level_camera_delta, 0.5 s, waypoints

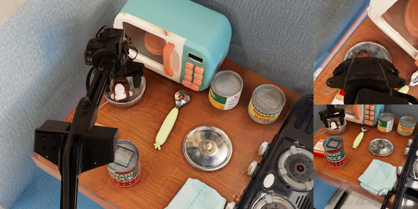R -75 828 500, 1 100 2, 99 -2 16, 50. Camera 857, 0 88 47, 100 0 0

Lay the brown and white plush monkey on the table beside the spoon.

R502511500499500500457
